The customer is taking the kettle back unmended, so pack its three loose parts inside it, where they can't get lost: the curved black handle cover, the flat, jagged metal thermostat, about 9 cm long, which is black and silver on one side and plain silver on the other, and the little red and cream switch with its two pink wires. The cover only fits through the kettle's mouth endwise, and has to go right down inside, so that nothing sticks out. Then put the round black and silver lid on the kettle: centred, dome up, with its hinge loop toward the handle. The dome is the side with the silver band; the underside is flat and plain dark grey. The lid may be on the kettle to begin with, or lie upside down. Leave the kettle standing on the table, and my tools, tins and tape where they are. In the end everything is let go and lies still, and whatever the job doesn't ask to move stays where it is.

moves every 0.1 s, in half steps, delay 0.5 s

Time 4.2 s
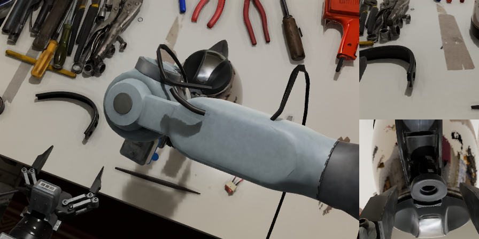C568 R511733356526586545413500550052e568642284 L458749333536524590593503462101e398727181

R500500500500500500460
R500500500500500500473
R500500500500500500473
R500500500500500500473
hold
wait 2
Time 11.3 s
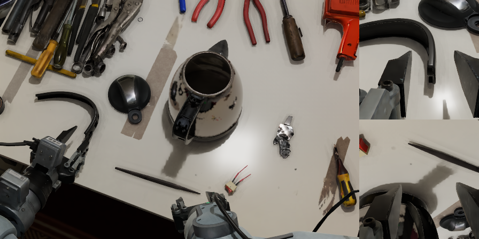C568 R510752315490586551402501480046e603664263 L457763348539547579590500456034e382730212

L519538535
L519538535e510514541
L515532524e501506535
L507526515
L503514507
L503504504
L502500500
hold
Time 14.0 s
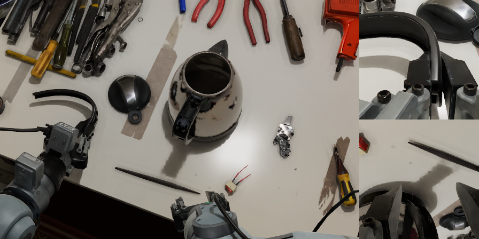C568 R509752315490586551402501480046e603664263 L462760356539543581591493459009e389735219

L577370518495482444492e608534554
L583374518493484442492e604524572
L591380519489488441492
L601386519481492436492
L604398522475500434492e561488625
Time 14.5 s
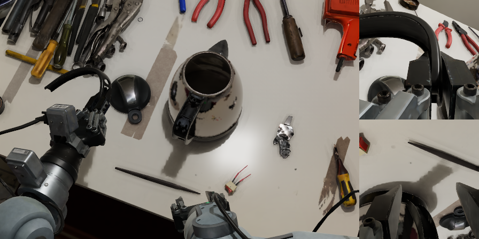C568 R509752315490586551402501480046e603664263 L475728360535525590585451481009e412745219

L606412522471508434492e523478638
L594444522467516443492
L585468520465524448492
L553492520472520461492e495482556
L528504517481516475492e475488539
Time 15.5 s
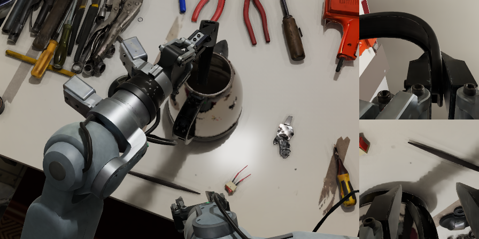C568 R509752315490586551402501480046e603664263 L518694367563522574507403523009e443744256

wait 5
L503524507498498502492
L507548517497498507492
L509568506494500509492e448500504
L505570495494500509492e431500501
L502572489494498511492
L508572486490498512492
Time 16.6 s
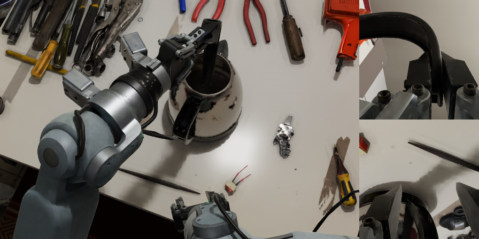C568 R509752315490586551402501480046e603664263 L518695369563523574506403524009e439744258

L508570490486498513492e462492516
L509568494484498513492e457484531
L510566500485498517492
L515564501483500518492
L514554508483500520492e488472555
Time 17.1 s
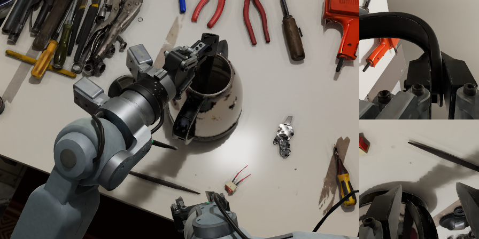C568 R509752315490586551402501480046e603664263 L518712369559533574514406531009e431744259

L516542511485500519492e484464566
L511530512491502518492
L512526508492502514492
L507516505496500509492e493482526
L508504500e489488516
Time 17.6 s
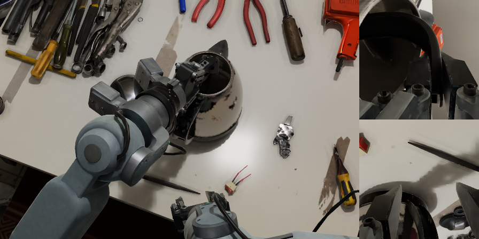C568 R509752315490586551402501480046e603664263 L521728369551552568525415546009e427741265

hold
hold
hold
hold
R532490516498506500500 L500500500500502500514
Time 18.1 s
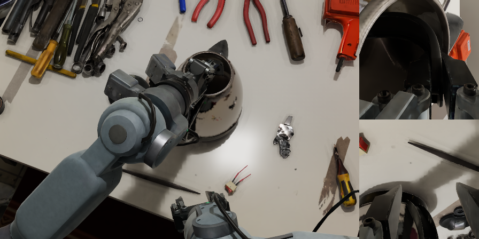C568 R509752315490586551402501480046e604664262 L522733372546561565534421550009e426735275

R561480531498512500500 L500500500500502500512
R597486559500518500500 L498500500500500500510
R615502565500518500500 Le473484518
R628518571500518500500 L490472492e464476525
R627530565498516498500 L480444483
R622540562496518499500 L463418487
R616544561498518498500e517526470 L437410500
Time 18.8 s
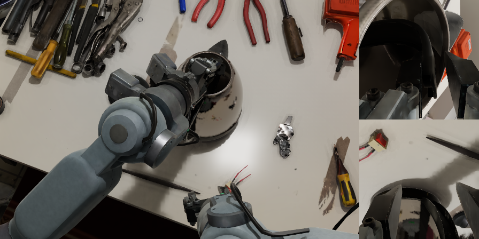C568 R519750319492587550401500485046e608663257 L522734371546561565535421550019e424734277

R593540547498516498500e508526480 L416422520e434460525
R565534532498514500500 L412442527e423460515
R532518518500506500500 L426478527
R515508505 L449500518
R506502499 L476512505
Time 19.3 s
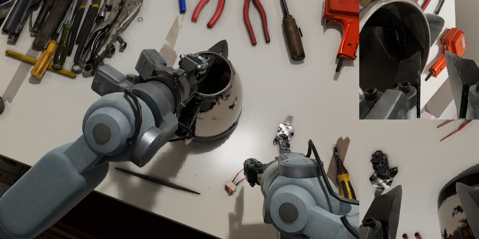C568 R548757335499587549400501497046e615663245 L514721369546562564535421550020e417729281

R506502499 L490508500e477492498
R504502499 Le484490501
R504502499
R504502499 L504498497
R504502499
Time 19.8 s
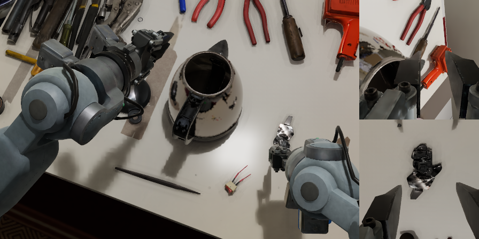C568 R556761340502587549400501503046e616666244 L499715375546560565535420549020e406724282

hold
hold
hold
hold
R502522508
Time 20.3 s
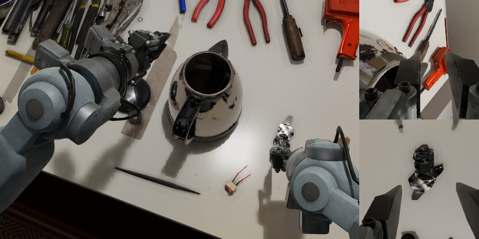C568 R556761339502587549400501503046e616666243 L499715374546561565535420550020e404723282

R503546514
R503556514
R501556514
R500542510
R499532506
R499514504
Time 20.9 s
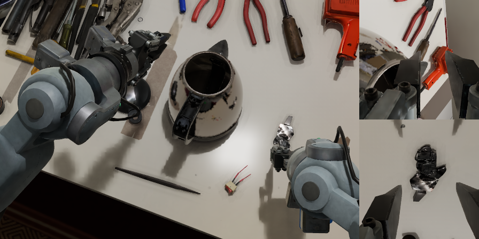C568 R557765341502587549400501503046e615667244 L499715374546561565535420550020e404723282

R498504502
hold
hold
R498502500500498500460
R498502500500498500460
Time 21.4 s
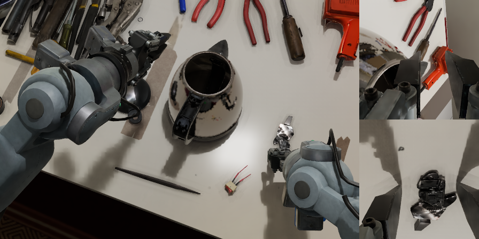C568 R557774343502587549400501503046e614671248 L499715374546561565535420550020e404723282

R502502498498500500466
R502502498498500500480
R502502498500500500480
R502502498500500500480
hold
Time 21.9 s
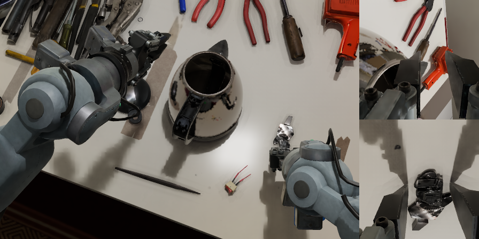C568 R557774344502587549400501502022e613671248 L499715374546561565535420550020e404723282

hold
hold
hold
R498466500498504502490
R496432501499508504490
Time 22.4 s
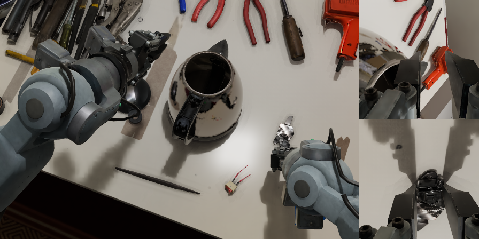C568 R557774344502587549400500503022e613670248 L499715374546561565535420550020e404723282

R478394523501530518490
R464380534502552530490
R452376546501560535490
R442380550497560535490
R438382559495562536490e467496551
R439386561493564538490e460494557
R432394560488562541490
R434398560484560542490
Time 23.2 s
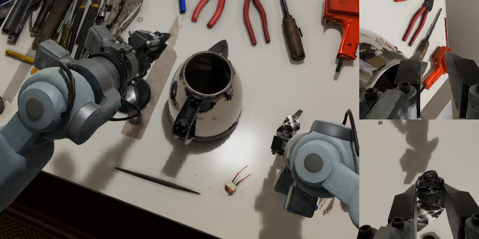C568 R552755344501591542409484537022e612667250 L499715374546561565535420550020e404723282

R433406564482558542490
R435416562478556545490e449472551
R436430557475552548490e452476544
R448438557472550546490
R452460548469544549490
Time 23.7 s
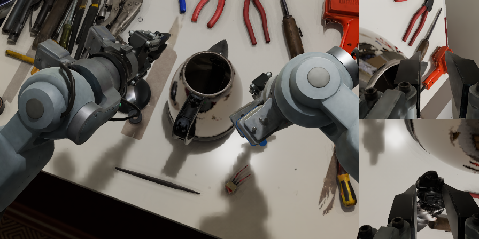C568 R536731354490594531453468582022e603664262 L499715374546561565535420550020e404723282

R454474544469538551490
R470488532475528541490e479510516
R480492522481520530490e487496509
R497496515492510512490
R500494510
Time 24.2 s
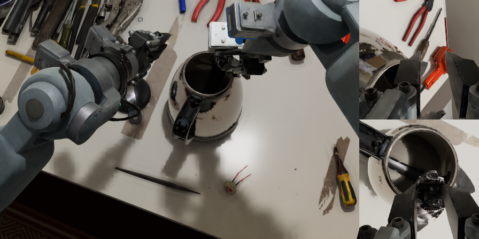C568 R518717365461591516505484599022e592662273 L499715374546561565535420550020e404723282

R497492505
R494492503
R494492503
R494492503
R496492503
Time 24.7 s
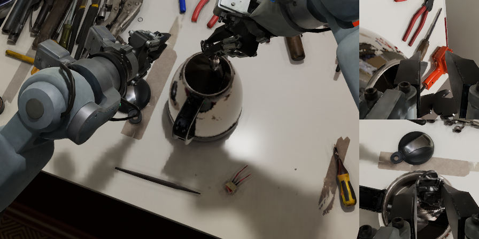C568 R514716369444582511522502598022e588665276 L499715374546561565535420550020e404723282

R498494502
R500496502
hold
hold
hold
hold
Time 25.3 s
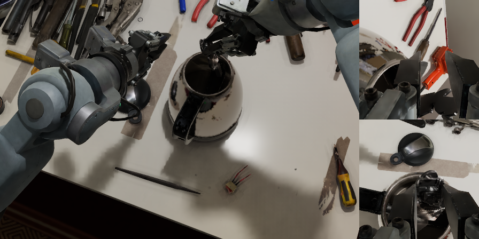C568 R513715369444582511521501598022e588665276 L499715374546561565535420550020e404723282

R496526499
R491550496
R488568488
R489570488
R490570490e505514495
R489570488e503512495
R496566489
R494560489
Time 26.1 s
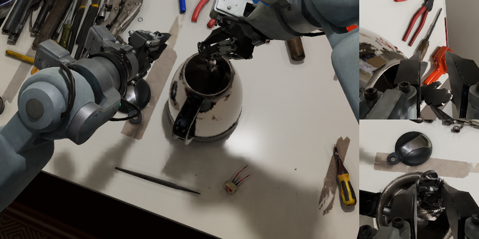C568 R512722369444582512522501598022e588668276 L499715374546561565535420550020e404723282

R494548489
R492540489
R495522493
R497510494
R497502496
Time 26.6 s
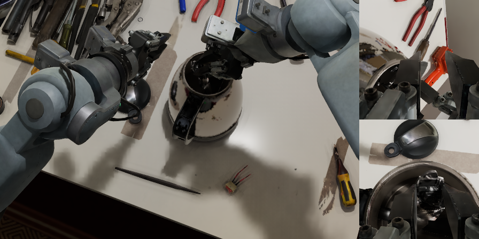C568 R510738368444582512522501598022e588673275 L499715374546561565535420550020e404723282

R497502496
R497502496
R498502498
R500502498
hold
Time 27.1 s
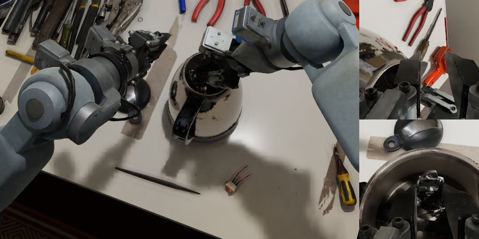C568 R509742367444582511521501598022e588676275 L499715374546561565535420550020e404723282

hold
hold
hold
R502502500500500500514 L500500500500500500522
R502500500500500500512 L500500500500500500522
R500500500500502500510 L500500500500500500515
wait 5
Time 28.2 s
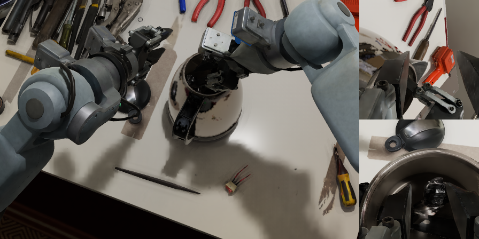C568 R509742367444582512522501598032e588676275 L499715374546561565535420550041e404723282

hold
R510468498
R520438496
R546418495 L517470493503500504500
R565420489 L534440487503500507500e510452553
R600448482 L553432471517508533500e518416584
R618472477e552468455 L549448460528512562500
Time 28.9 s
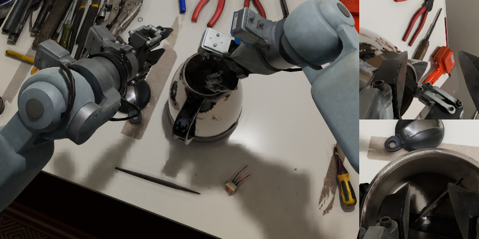C568 R509741366444582511522502597033e590674274 L499715374546561565535420550041e404721284

R627502473e548480454 L556478440528522570500
R621518474 L554496434524526571500e498232602
R592526482 L532528433523528575500e527234576
R567526489 L532544424521536577500e575266549
R531516492 L532572414518544570500e584358524
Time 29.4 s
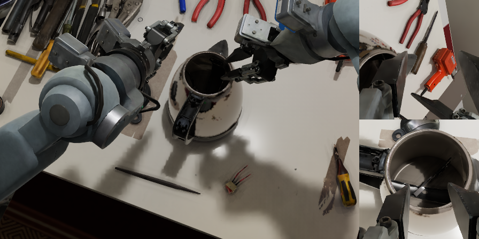C568 R529726362443581512522501598033e598668268 L505706369532564570554427542041e408704296

R514508497 L529582417513546557500
Re497482505 L526604411504548544500
Re497478505 L526606413503550534500
R506502501 L519616419501554526500e519500502
L515622420502556522500e506504501
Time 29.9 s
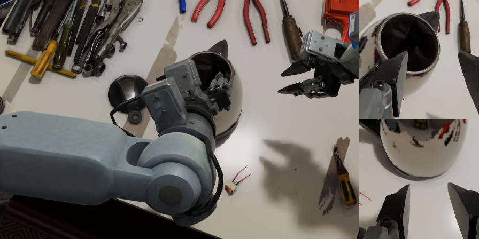C568 R549730358443582512522501597033e606666260 L518715349515566574594468509041e416661313

L503620432505560515500
L503624434504562509500
L487602456503546506500
Re497480505 L488578468502534502500e460530492
Re497480505 L491540485500518502500e473522495
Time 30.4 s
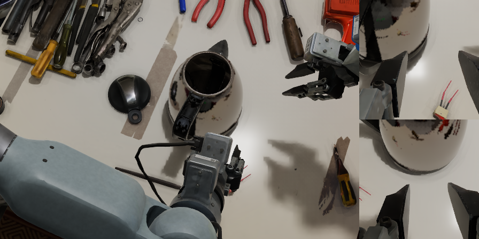C568 R549730358444582512522501597033e606664259 L524741329530568567593496463041e423658314

R504504499 L489520496
hold
hold
hold
hold
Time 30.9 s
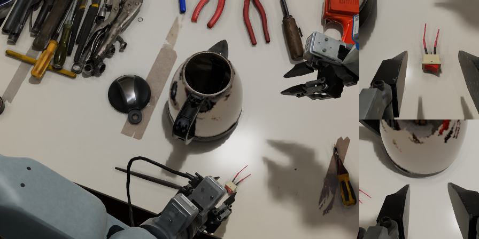C568 R549730358444582512522501598033e606663259 L524762319551567554572500431041e417663313

hold
hold
hold
L512518508
L521538516500498500500
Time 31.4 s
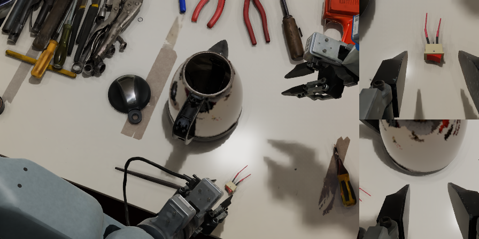C568 R549731358444582512522501597033e606662260 L524762318552567553572500430041e416664313

L526548517
L526546517
L517536513e514538499
L510530508500498500500e507532497
L504518501
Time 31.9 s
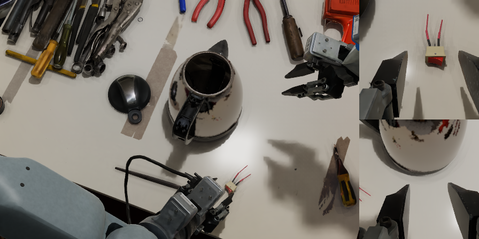C568 R549731358444582512522501597033e606662260 L526765320551567554572500431041e418666313

L504506499
L504500497
L504500497
L504500497
hold
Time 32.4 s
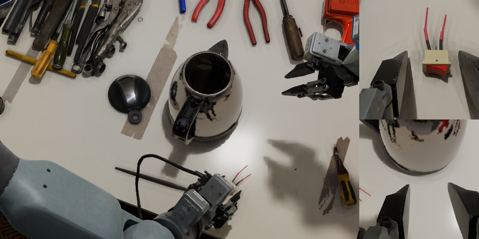C568 R549731358444582512522501597033e606661260 L530774324550567554573500432041e422673313

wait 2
L500500500500500500460
L500500500500500500460
L500500498500500500470
L500500498500500500481
L500500498500500500481
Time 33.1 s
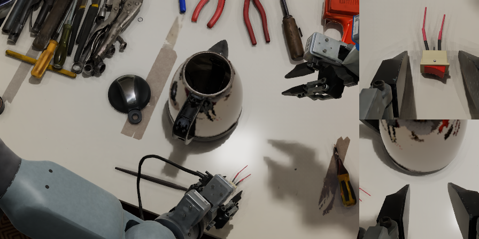C568 R549731358444582512522501597033e606661260 L530774323551567554573500432041e422673313

L500500498500500500480
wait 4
L498464502502504502490
L499428504503508504490
L498394521507532517490
L496380529512554530490e438370484
L486374556519562535490e437364471
L487382560517564535490
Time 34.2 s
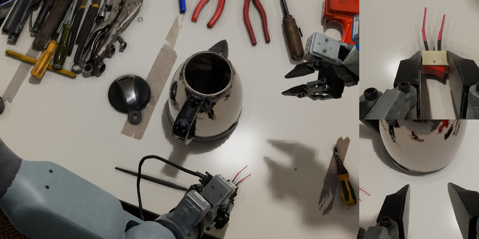C568 R549731358444582512522501597033e606661260 L530772322551568553572501431020e420668313

L482392573517562537490
L475398582519560537490
L474408587519560537490
L474416589517562537490e559392460
L475426592517560537490e571416468
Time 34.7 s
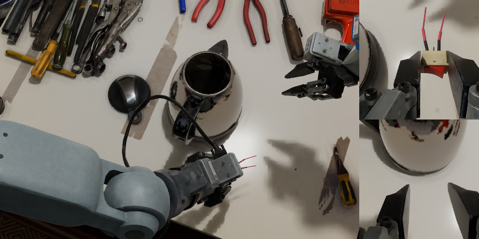C568 R549731358444582512522501597033e606661260 L528746327553578534529521407020e413643309

L470432599520560539490
L473446593519560537490
L476452588519562537490
L477466582517562537490e558522517
L480476577517562537490e552540527
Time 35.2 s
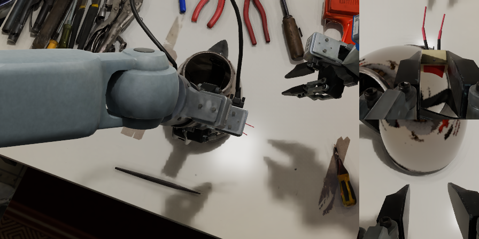C568 R549731358444582512522501597033e606661260 L522726344539590517460533414020e420618301

L490494561513560534490
L496502552513558534490
L494508540511544526490
L492508530508530519490e510538520
L493504516504514509490e492532520
